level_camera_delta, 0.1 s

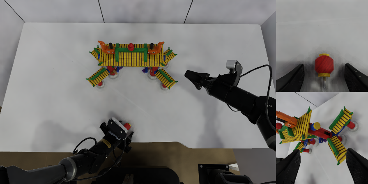R 190 551 225, -64 43 63, 65 75 15, 68. L -50 737 67, 45 73 51, 75 0 -66, 60. Camera 750, 0 96 29, 100 0 0

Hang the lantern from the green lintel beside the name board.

R500500500500500500501 L506498507501500498501
